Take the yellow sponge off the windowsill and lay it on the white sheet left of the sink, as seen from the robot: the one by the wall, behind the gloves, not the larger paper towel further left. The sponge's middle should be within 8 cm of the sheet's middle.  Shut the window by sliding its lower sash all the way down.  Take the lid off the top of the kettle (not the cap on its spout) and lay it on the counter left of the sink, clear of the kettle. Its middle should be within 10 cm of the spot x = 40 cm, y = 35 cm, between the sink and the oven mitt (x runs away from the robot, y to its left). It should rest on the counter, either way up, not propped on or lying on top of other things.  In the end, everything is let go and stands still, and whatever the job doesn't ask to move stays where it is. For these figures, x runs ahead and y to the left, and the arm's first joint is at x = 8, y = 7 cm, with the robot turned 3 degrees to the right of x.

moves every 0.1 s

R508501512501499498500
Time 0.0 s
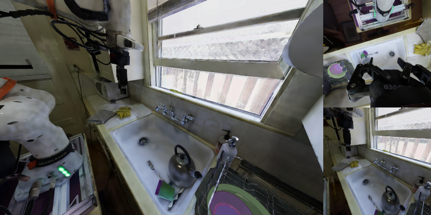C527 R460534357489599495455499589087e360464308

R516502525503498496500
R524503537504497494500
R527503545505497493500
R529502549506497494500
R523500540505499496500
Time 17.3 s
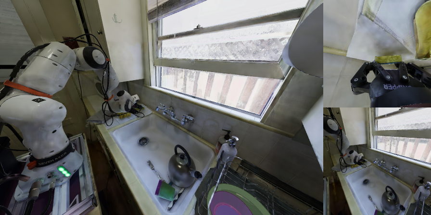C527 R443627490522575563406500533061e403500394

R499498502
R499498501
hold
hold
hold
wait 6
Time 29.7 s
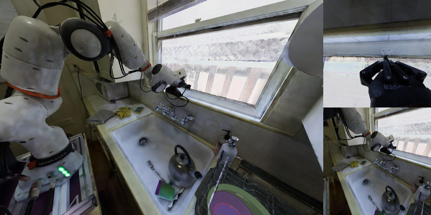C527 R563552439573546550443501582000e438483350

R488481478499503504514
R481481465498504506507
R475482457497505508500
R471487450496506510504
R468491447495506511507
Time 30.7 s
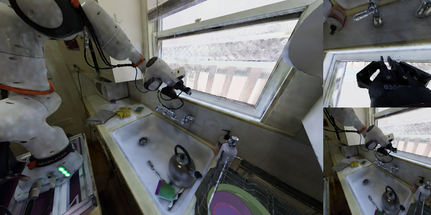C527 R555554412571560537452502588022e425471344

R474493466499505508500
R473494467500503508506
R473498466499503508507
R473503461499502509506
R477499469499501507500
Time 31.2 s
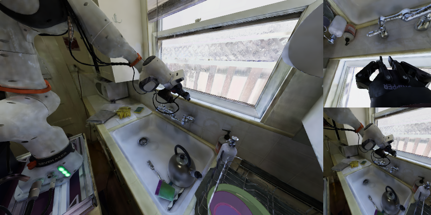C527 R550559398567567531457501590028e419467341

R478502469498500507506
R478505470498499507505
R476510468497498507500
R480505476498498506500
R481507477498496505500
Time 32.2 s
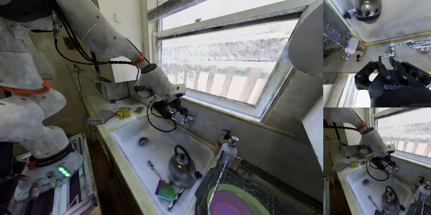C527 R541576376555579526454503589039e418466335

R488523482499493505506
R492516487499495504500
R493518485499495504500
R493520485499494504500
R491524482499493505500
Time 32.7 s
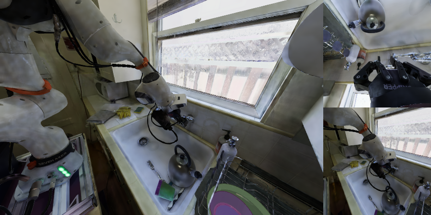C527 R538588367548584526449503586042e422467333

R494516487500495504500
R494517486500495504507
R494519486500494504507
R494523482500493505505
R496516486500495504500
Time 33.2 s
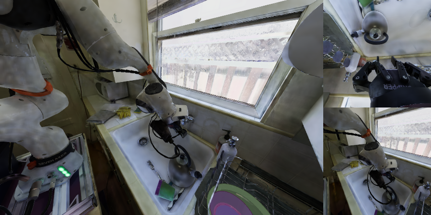C527 R535600358541588525444502583049e427470330

R497517485500495503500
R498515487500495503500
R499514488500494503500
R500512488500495503500
R503507491500495502500
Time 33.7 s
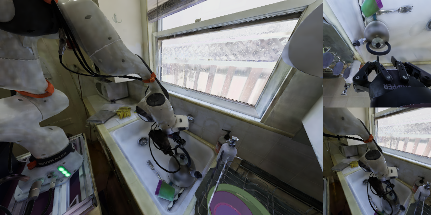C527 R532610351535590524441501581049e432473328

R505504494500496501506
R506501497501496501506
R506499498501496500500
R506497498501496500500
R506496498501496500500
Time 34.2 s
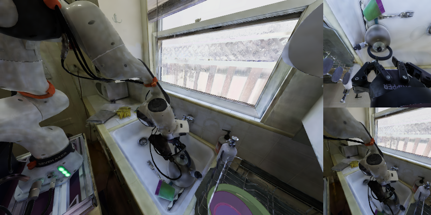C527 R531614348532592524439501579055e434475327

R506496498501497500500
R506496498501497500500
R506495500501497500500
R507493502501497500500
R507490503502497499500
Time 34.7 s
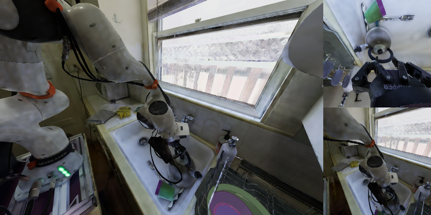C527 R530617346531592523438501579055e435475326

R508489504
R508488505
R507488505
R506489505
R503491503
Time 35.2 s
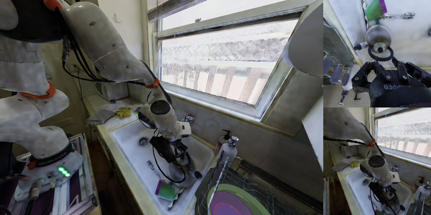C527 R532615347531592525437500577055e435475326

R500493501
R498495500
R497496499
R497498499
R497499499
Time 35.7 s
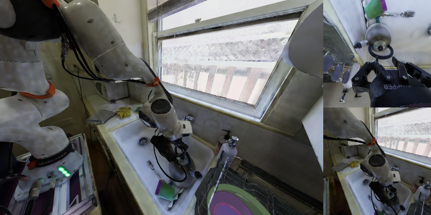C527 R533613347532591526437500577055e435475326

R497501499
R496501499
R497501499
hold
hold
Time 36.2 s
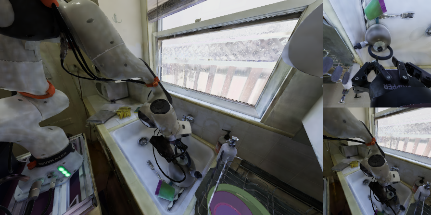C527 R532614347531591526437499577055e435475326

hold
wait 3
R502514499501501498500
R503528498503501495500
R506542497505501493500
R509554495506500492500
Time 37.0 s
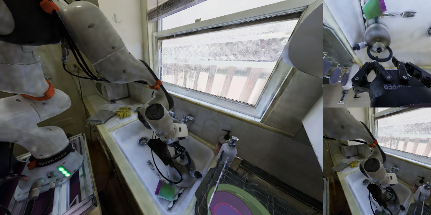C527 R530618347535589529436500577055e437478320

R514550494505501494500
R522546498506502494500
R528539502506503494500e533581420
R527530507505503495500
R528525508505503495500
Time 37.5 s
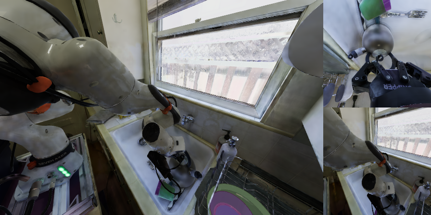C527 R531632346538586534435499576055e448496296

R527520507503503496500e516553470
R526515507502503496500
R523510504501503496500
R521508502501504497500
R519507500501504497500e506523491
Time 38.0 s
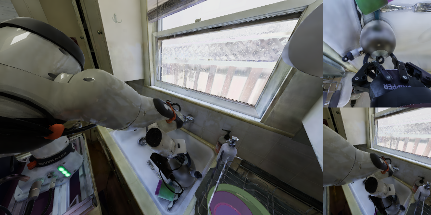C527 R534637350540584536435499576055e451507290

R519508499501503497500
R519508499501504497500
R517509498501504497500
R517507496501505498500
R515505496501505498500e504516495
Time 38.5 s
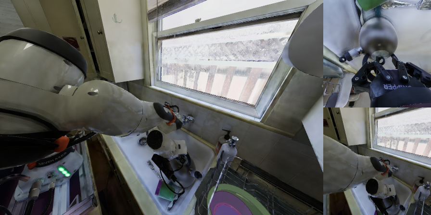C527 R536640351541583537434499575055e452511289

R515502496501505498500
R514501495500505498500
R512501495500505499500
R511501494500505499500
R510502496500504499500
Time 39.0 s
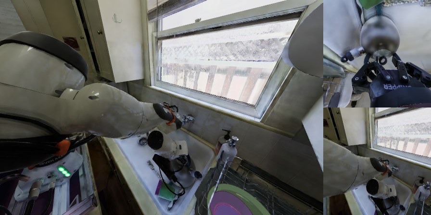C527 R538640350543583536436500577055e453512289

R507502497
R504502499
R502501500
hold
R501498501
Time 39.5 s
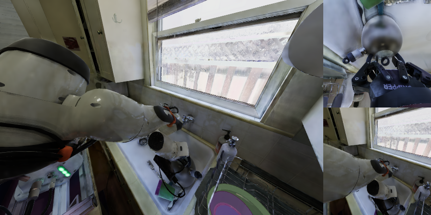C527 R540641349544583535438500578055e453514288

R500497501
R500498502
R499498501
hold
hold
hold
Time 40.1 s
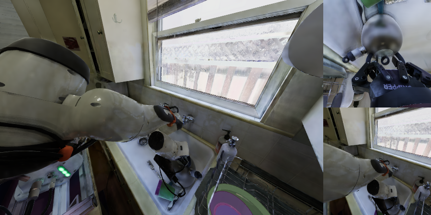C527 R540640350544582535437500578055e453514288

R499500500500499500460
R499500500500499500460
R499500500500499500460
R499500500500499500460
R499500500500499500467
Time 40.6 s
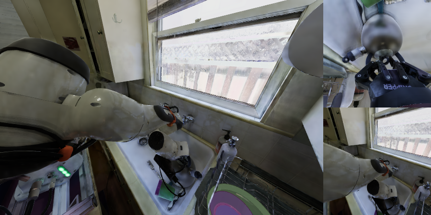C527 R540640350544582535437500578033e453514288

R498500499500499500467
R498500499500499500467
hold
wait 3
R498493499
R498486499
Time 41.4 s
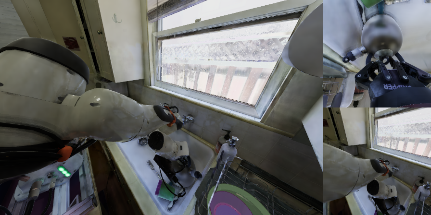C527 R540640350544582536437500578032e453514288

R499480500
R499474500
R492473495500501502490
R486473490
R474476485498501505490
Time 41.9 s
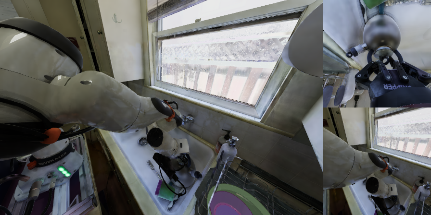C527 R538634348543583535436501577032e450506290

R464478480496502506490e477446519
R465482482496502506490
R462480497497503506490
R461478512498503505490
R461477523498504504490
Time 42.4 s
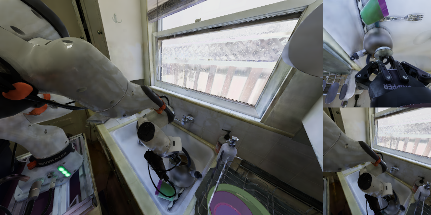C527 R525630345538587532437500577032e445494293

R462476531498505503490
R464477533498506502490
R466477534498507502490
R476482525499507502490e494486513
R477482524499507501490e494483519
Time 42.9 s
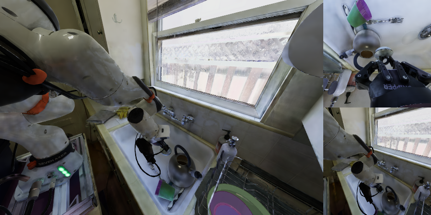C527 R512624357536589529439499579032e442490296

R477481525499507501490
R475478530498507500490
R482480526498506499490
R481479528498506499490e490473539
R479479529498507500490e486469545
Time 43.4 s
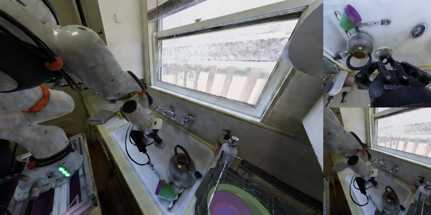C527 R502621366535590527443497582032e441486301

R476477532498507499490
R482478526497505498490
R481478527498506498490e478469548
R478479527498506499490e474469550
R474478530498507499490
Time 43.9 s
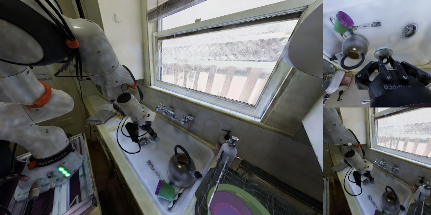C527 R493617376535591524446498584032e438479314

R480480525499505498490
R478481527499505498490e469474544
R475482527500506498490e467476544
R470482530500506498490
R477484526500504498490
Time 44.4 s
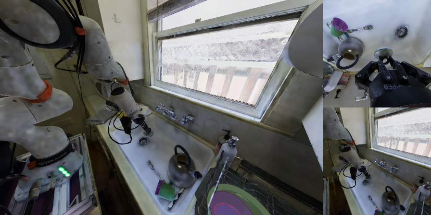C527 R482613385535591522449499586032e431472326

R475484526500504497490
R472485526500504497490e465483536
R467485530501505497490e463484538
R474486525501504497490
R472486525501504496490
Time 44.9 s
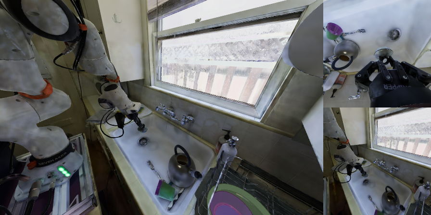C527 R470612393535591522449499586032e424469337

R471487523501504496490
R466489526501505496490e470493530
R472490523502504497490e470493527
R470490524502504496490
R469488523502504495490
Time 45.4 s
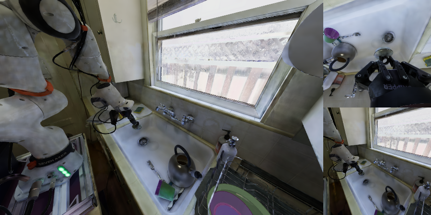C527 R457611399537591521450500587032e417467345

R464490524503504495490e469497529
R471492521503503496490e471497525
R468493522503503495490
R466491523503502495490
R461492525503502495490
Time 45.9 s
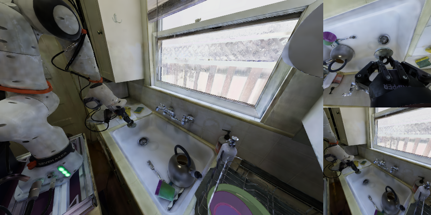C527 R445611405539590521451501587032e408467354

R467491522503502496490
R466491523504503496490
R465492524504503496490
R460494527504503496490
R465494525504502497490
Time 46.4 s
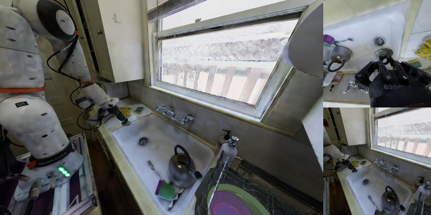C527 R432611411542588522451502587032e395467361

R462495527504502497490
R462497526503502497490
R459499527503503497490
R465502523502502498490
R462504524501502498490
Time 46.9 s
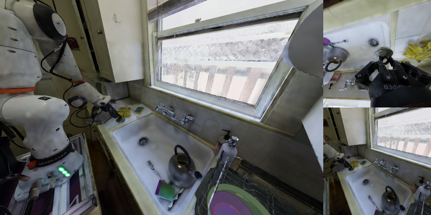C527 R418609417544586525451499587032e382468364

R462506523501502497490
R459506526501502496490
R465506523500501497490
R464513523500500497490
R466519523500500496490
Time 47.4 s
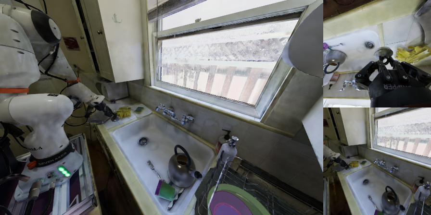C527 R405610423546585527452498588032e370471368

R466523523500501495490
R472521518500501496490
R477526515499501496490
R484527512500501497490
R489527511500502497490e460529513
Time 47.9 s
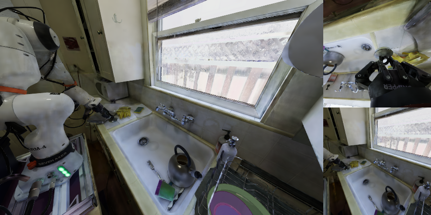C527 R397617427547584526452500587032e360478373

R491525510501502497490e458528509
R490522510501502497490
R489517508501501497490
R491515507e469520501
R494514506e470519499
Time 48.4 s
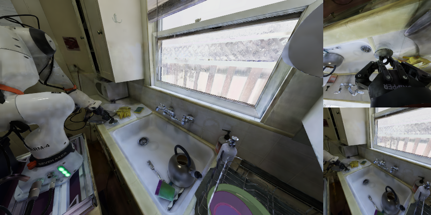C527 R396623428549583526452501588032e351484375

R495513506
R494513506
R494513506
R495511505e479516499
R496508505e481513499
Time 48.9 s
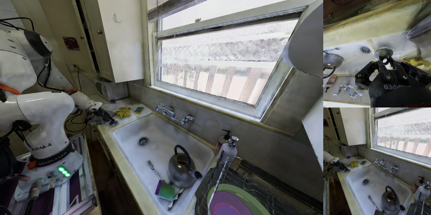C527 R396626429549583525453501588032e346487374

R495506505
R494504505
R494504505
R495503505
R496503505
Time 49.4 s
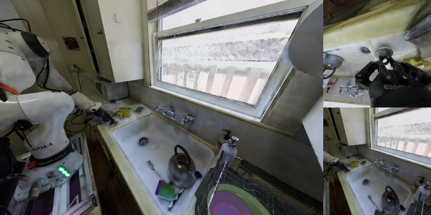C527 R395627429550583526453500588032e343489374

R498502503
R499502502
hold
hold
hold
